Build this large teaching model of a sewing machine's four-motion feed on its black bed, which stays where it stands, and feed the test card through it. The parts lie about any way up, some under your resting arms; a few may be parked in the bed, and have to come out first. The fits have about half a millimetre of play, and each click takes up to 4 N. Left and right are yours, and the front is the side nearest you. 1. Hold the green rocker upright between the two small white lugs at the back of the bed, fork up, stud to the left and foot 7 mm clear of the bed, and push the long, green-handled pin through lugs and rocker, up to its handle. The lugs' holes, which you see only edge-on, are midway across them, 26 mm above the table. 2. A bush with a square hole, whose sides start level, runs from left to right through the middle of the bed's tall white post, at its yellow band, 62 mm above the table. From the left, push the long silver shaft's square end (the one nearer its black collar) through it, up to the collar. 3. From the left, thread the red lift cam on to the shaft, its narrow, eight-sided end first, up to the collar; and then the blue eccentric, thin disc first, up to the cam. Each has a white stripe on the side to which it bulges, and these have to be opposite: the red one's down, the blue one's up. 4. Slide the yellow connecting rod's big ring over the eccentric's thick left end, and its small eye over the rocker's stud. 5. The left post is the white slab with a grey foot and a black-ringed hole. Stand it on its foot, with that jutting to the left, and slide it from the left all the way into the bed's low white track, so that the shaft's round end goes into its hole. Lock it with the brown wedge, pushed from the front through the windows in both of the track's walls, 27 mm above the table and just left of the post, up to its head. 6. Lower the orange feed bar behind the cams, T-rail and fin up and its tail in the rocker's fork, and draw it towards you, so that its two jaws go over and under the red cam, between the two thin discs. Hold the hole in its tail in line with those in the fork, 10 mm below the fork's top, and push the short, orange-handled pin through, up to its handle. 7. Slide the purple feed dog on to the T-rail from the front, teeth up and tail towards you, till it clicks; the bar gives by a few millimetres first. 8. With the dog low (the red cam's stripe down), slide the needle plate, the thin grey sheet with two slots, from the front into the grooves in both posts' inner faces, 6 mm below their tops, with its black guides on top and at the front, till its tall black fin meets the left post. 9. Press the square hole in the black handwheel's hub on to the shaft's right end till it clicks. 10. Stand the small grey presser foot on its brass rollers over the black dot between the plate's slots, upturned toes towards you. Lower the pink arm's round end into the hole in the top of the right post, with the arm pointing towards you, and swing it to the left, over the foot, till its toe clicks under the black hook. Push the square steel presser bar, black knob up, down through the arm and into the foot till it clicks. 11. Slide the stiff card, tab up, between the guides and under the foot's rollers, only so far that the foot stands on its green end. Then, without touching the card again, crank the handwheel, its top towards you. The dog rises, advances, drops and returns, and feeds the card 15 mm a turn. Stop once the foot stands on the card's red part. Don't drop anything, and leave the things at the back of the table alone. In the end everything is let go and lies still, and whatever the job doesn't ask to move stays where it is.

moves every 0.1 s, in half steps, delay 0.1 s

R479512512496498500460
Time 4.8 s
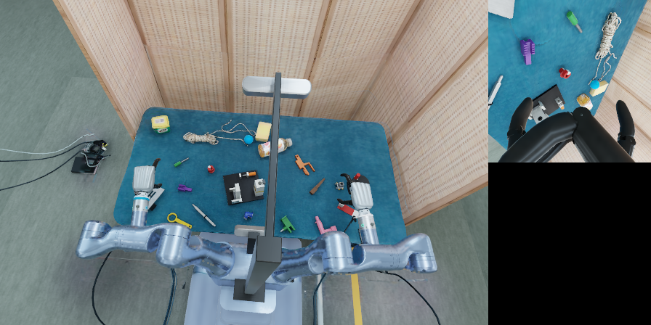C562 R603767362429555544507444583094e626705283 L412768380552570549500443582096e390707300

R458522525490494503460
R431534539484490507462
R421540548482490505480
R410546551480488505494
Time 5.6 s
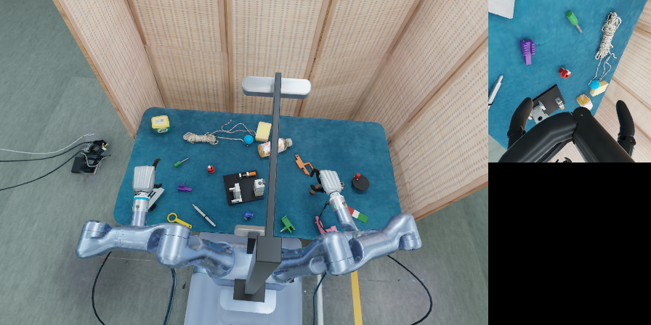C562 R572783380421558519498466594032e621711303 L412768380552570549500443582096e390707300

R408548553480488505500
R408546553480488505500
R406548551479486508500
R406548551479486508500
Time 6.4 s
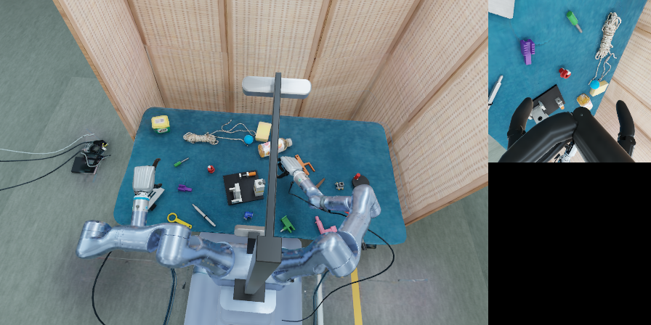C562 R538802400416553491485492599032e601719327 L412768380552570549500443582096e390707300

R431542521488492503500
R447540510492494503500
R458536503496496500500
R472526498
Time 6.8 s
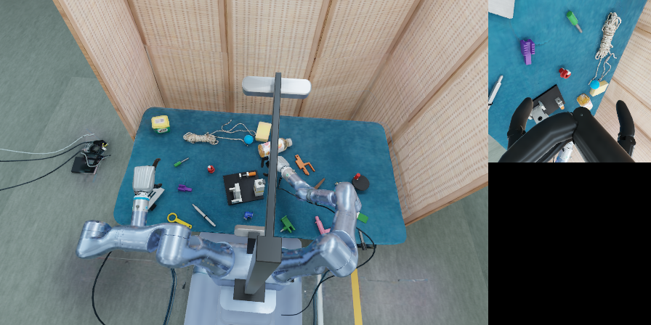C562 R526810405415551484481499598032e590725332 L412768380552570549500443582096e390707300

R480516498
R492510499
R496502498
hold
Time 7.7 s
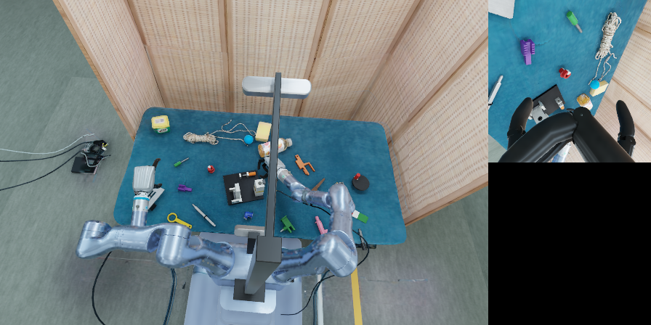C562 R523813404415551483480499598032e586729332 L412768380552570549500443582096e390707300

R486508499
R486506499
R488506499
R488506499
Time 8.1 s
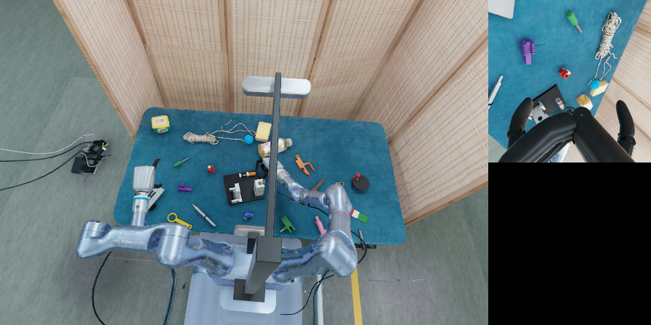C562 R520815404415551483480499598032e584730332 L412768380552570549500443582096e390707300

R488506499
R488506499
R488506499
R488508497
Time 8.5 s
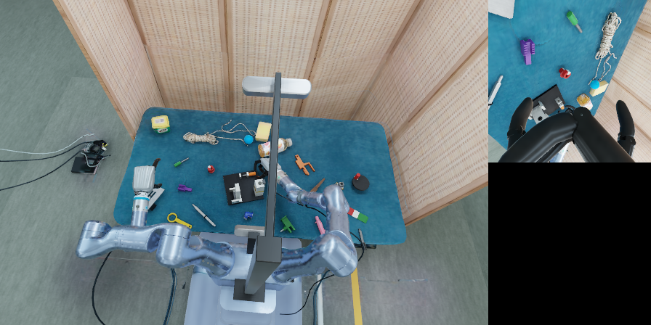C562 R518816404415551483480499598032e582731332 L412768380552570549500443582096e390707300

R488506497
R490506499
R492504501
R494504498
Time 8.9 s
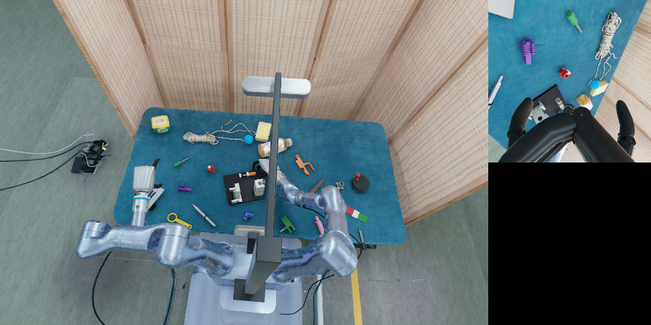C562 R516817403416551483480499598032e580732332 L412768380552570549500443582096e390707300

R494502498
R498500500500500500469
R498500500500500500469
R500500500500500500490
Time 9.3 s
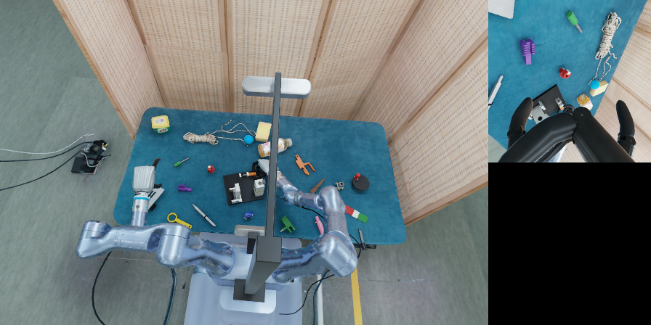C562 R515817403416551483480499598014e580733332 L412768380552570549500443582096e390707300

R500500500500500500490
R500500500500500500490
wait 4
R506500502
R510500503
R514500503
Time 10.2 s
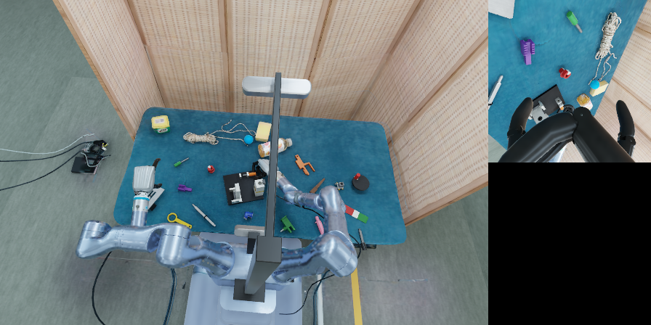C562 R515817403415550483480500598014e580732332 L412768380552570549500443582096e390707300

R518500505
R521500506
R519500507
R521500506
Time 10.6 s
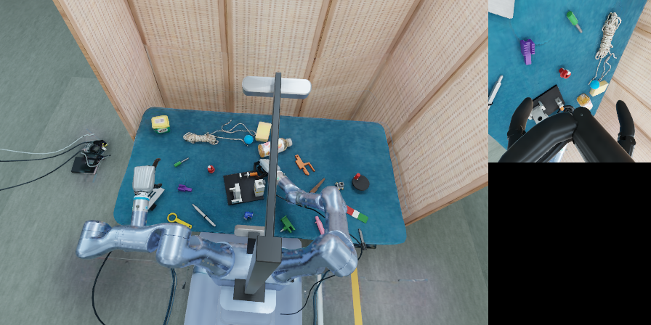C562 R517817403415550482479500598014e581732332 L412768380552570549500443582096e390707300

R523500506
R521500506
R521500506
R523500508
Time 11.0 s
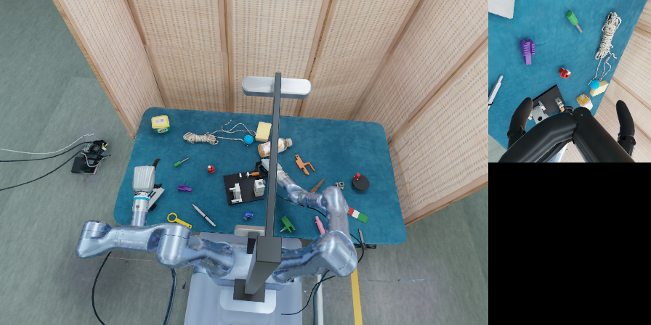C562 R520817404415550482479500598014e582732332 L412768380552570549500443582096e390707300

R521500508
R521500508
R525500508
R523500508
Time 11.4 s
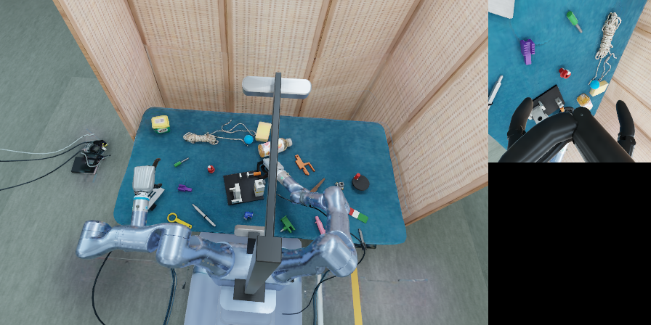C562 R522817404415550482479500598014e583732332 L412768380552570549500443582096e390707300

R514500505
R504502500
R504502498
R504502500
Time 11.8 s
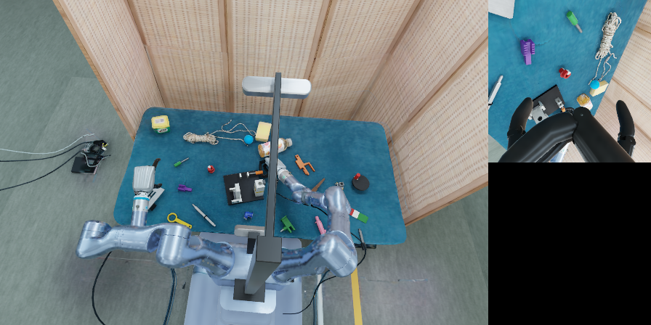C562 R524817405415550483480499598014e584731331 L412768380552570549500443582096e390707300

hold
hold
hold
hold
R514484497494502506490 L515484519500510500460
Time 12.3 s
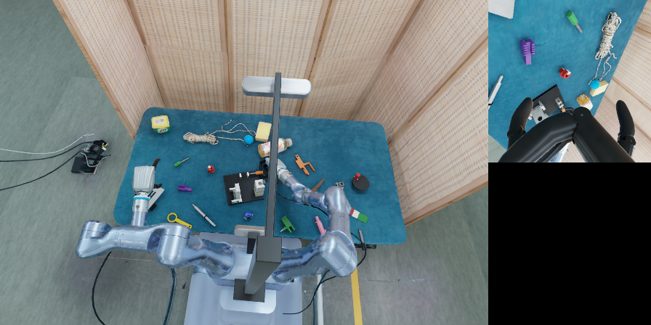C562 R524817405415551483480499598014e586730331 L412768380552570549500443582096e390706302

R528468496491506513490 L533470536498520502460
R535462487482516527490 L550450556498532504461
R526464474471524542490 L561440568498538504477
R522470466465526547490 L572438573498538506493
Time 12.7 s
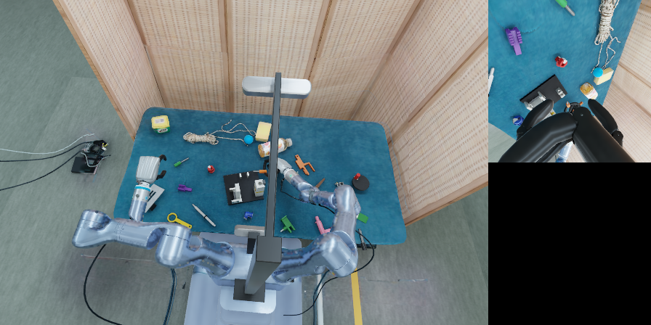C562 R529811403407534486488508599014e592727330 L420761388559571538513445582036e391699307

R517470465465528547490 L578442570494536506500
R515474463467526547490 L589448559490530503500
R515474465468528549490 L594454553486522503500
R515476463467526545490 L607468538478508500500
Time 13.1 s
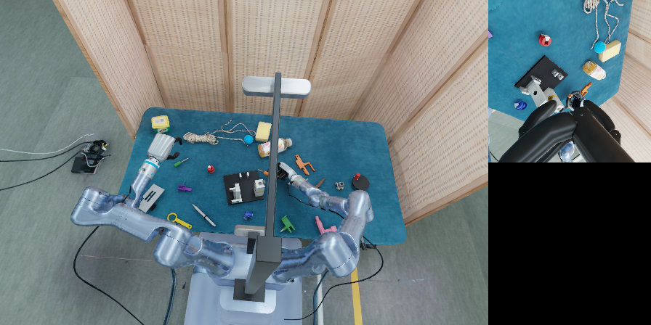C562 R533804395401491506503534594014e602726323 L440749402565574517535451580031e396683320

R513474463467526547490 L614476525474498498500
R511474463467526547490 L623490507465490493500
R511478461467524547490 L620496501463484493500
R509476463468526549490 L624502493461480493500
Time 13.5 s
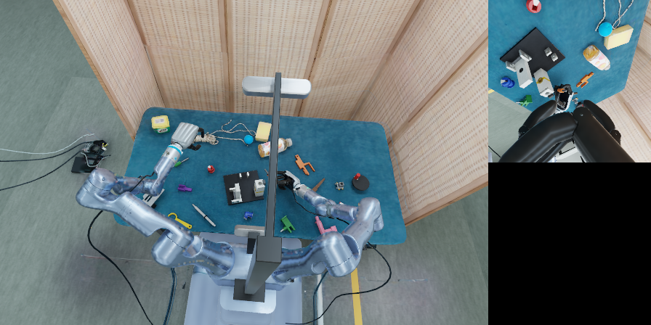C562 R535799388411464529504556582014e608726317 L460746406565576507530466589031e404673328

R509476461469526546490 L626502491461478493500
R509474463468526549490 L627506486461476491500
R511476463468526549490 L629510480459474491500
R509474461469526546490 L624516471457468489500
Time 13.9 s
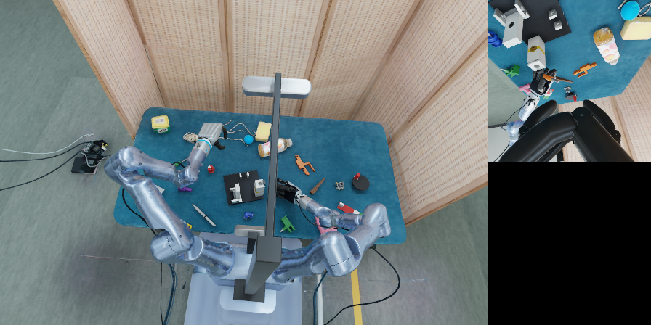C562 R538793380441446560493577563014e612725311 L488747404568573496511495599031e427665341

R509474461467526547490 L616520463457462487500
R509474465468528549490 L600532446455458485500
R509474463468528549490 L587540435455456483500
R509474463468526549490 L571546428457454483500
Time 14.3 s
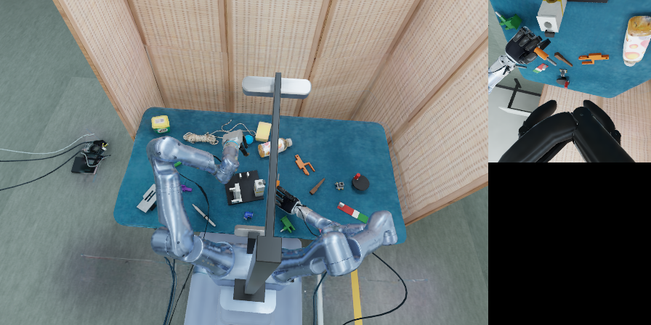C562 R539788373471447580477585548014e615725305 L506752397575566496486522597031e448663347

R512474467469526546490 L563546425459452483500
R508476471473522540490 L548550422459450483500
R508480473477520536490 L544552418461450483500
R506484479482516527490 L542552419463452485500
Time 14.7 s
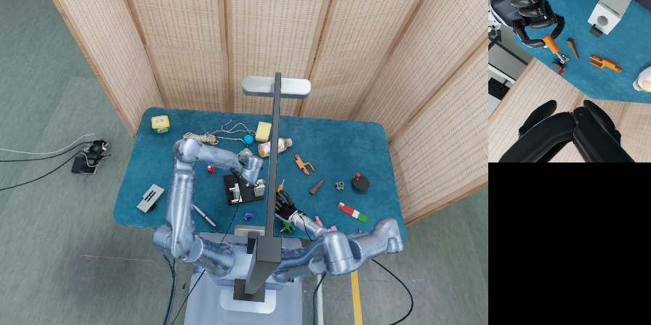C562 R541783366505464593455582534014e618725299 L520763380584554510457555572031e463671350

R505488484486512521490 L544550420463456485500
R505490490489510515490 L541548431467460486500
R503494492493506511490 L540544441471464488500
R502496498496504504490 L539538461479476492500
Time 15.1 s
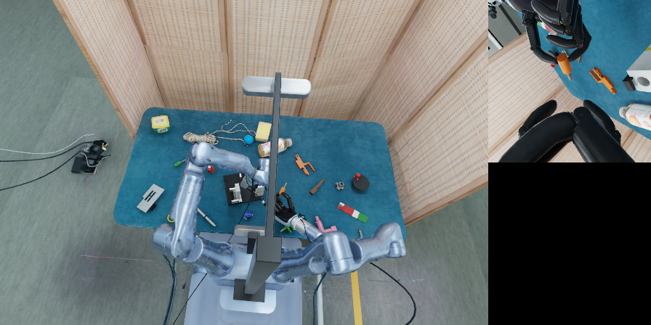C562 R542782363515473595448580531014e619724296 L527771367584549522447572545031e469678351

L538532475485484493500
L529522492492492497500
L524514496
L512506501
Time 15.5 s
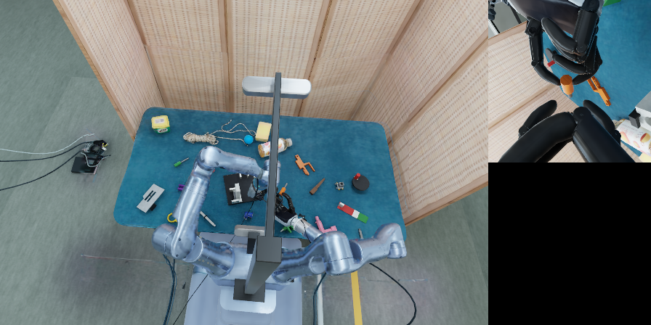C562 R542781363516474595448580530014e619724295 L534777364584548526446577533031e474684352

L504504498
hold
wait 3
L506502502
L510504503
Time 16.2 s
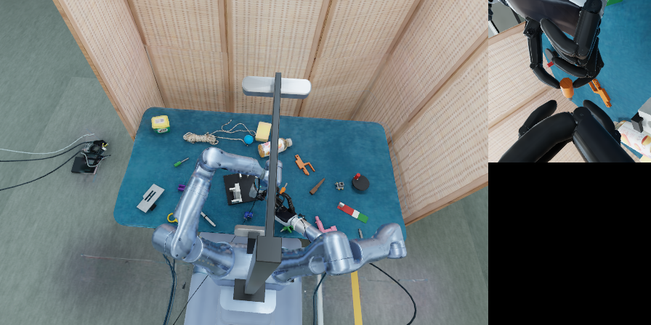C562 R542781363516474595447579531014e619724295 L535777364584548526446577533031e475685351

L512506501
L512506501
L514506503
L512504503
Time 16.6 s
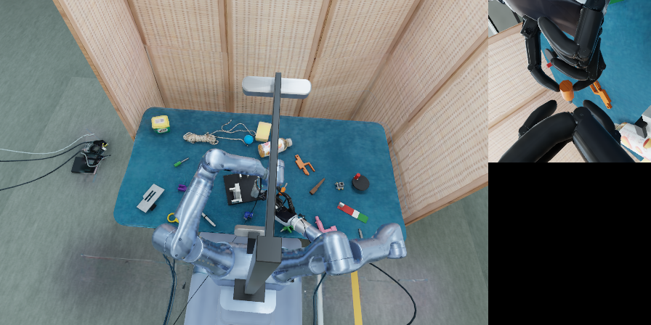C562 R542781363516474595448579531014e619724295 L537779365584548526446577533031e477687351

L510506503
L512506505
L512506503
L510504503
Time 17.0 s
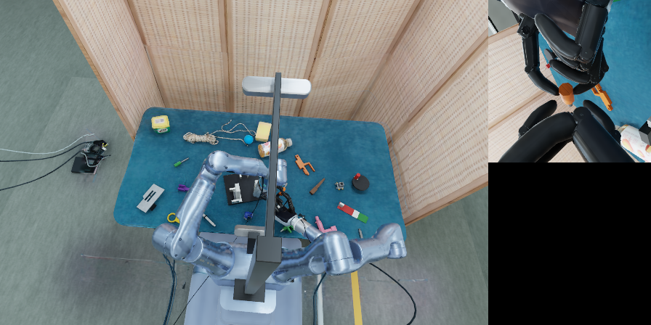C562 R542781363516474595448579531014e619724295 L540780365584548526446577532031e480689350

L512506505
L512504505
L510504503
L510506505
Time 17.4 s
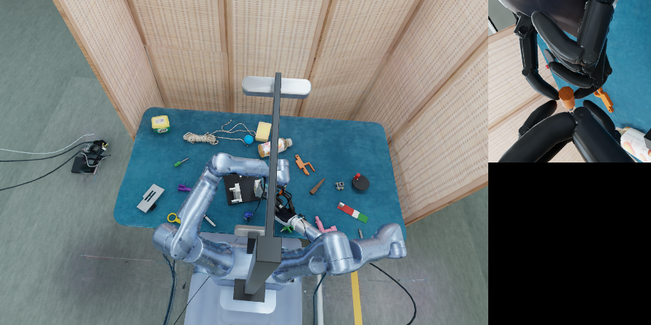C562 R542781363516474595448579531014e619724295 L542781366584548526446577532031e482690349

L510506505
L510504503
L510504503
L506502504
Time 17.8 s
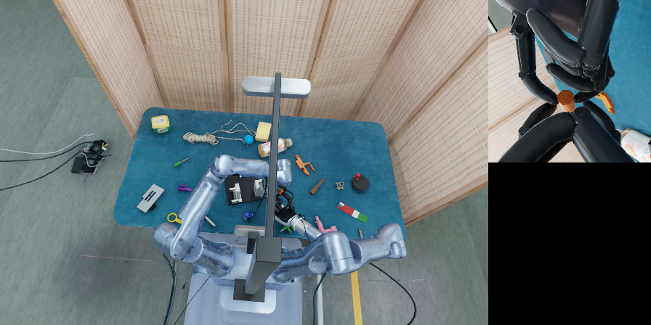C562 R542781363516474595448579531014e619724295 L544782366584548526446577532031e483691348

L504500504
L502500502500502500469
L502500500500502500469
L498500502502500500488
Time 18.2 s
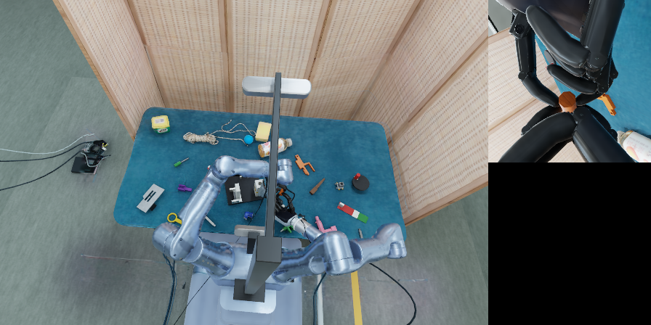C562 R542781363516474595448580530014e619724295 L545782366584548525446578532016e484692348

L498500502502500500488
L498500502500500500488
hold
hold
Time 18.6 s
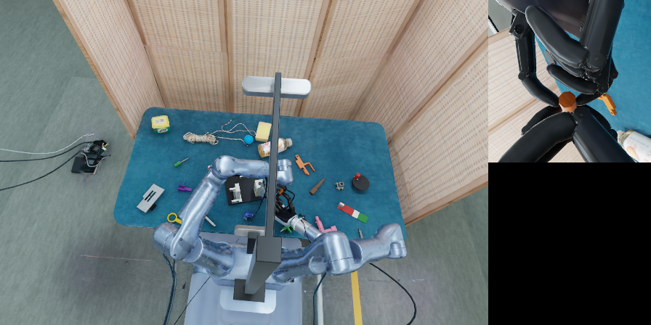C562 R542781363516474595448580530014e619724295 L545782366584548525446578533016e484692348

hold
hold
L500500500
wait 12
R500500500500500500516
R500500500500500500516
R500500500500500500511
L504500498
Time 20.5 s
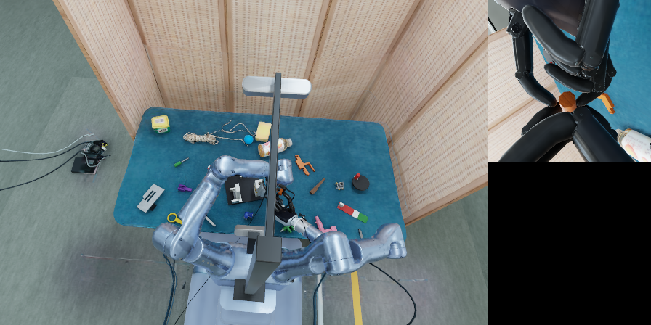C562 R542781363516474595448579531021e619724295 L544782367584548526445577532016e484692348

L504500498
hold
hold
R501506492
R505510484
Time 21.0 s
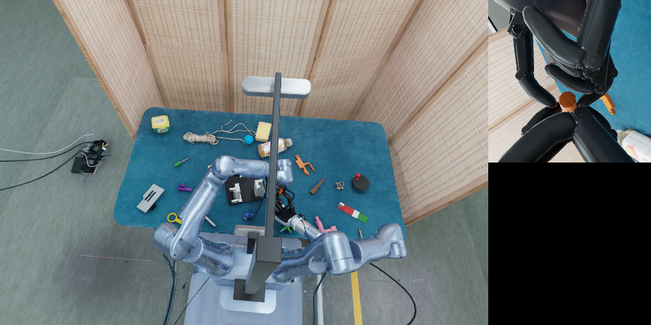C562 R542781363516474595447579531022e619725295 L544782367584548526446578532016e484692348

R510520471
R513524463
R513526457
R513526457
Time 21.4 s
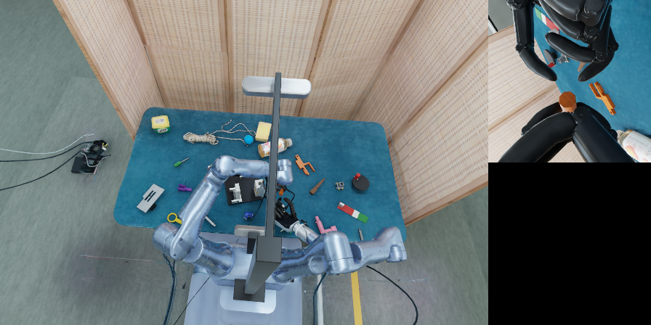C562 R545785357516474595448580530022e619726292 L544782367584548526446578532016e484692348

R510518467
R506510479
R503504492
R500502496
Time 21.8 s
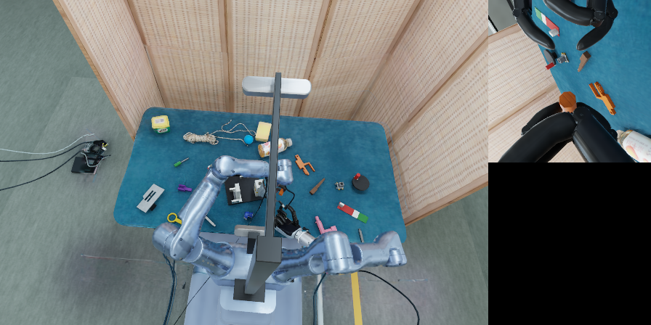C562 R547789351516474595448580530022e618727290 L544782367584548526446578533016e484692348

hold
hold
L473500510506514502490
L445502520514526503490
L411504539523534506490
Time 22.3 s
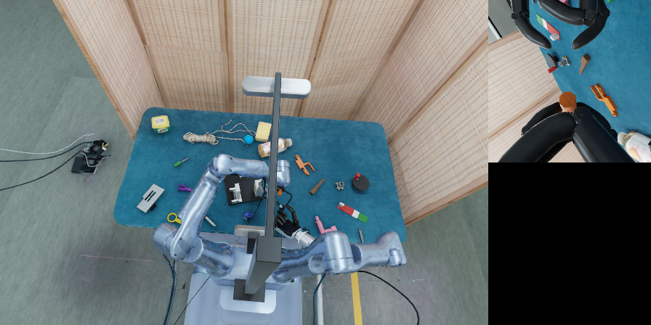C562 R547789351516474595448580530022e618727289 L541783367585548521448576538015e480691349

L397506542527542508490
L383510545529544510490
L383512543529542508490
L383518541529536508490
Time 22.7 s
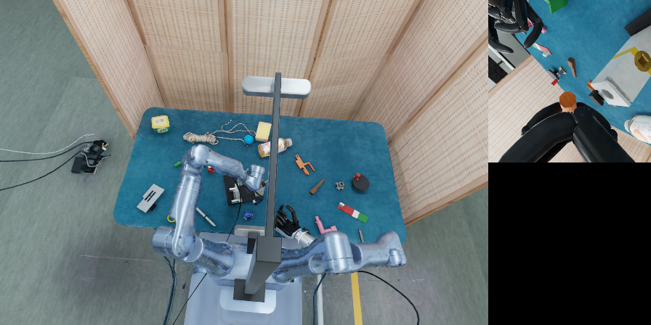C562 R546789351516474595448580531022e618728289 L520785375587550504460564566015e462687355

L383522539527534508490
L388524535527530508490
L392524534527526506490
L392526530525528506490
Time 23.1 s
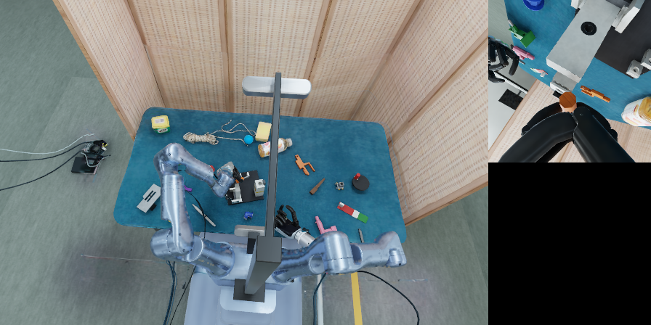C562 R546789351516474595448579531022e618728289 L497789383584554494475547585015e442688355

L384528535527526508490
L382530535527524508490
L384534533527524508490
L382536537527522508490
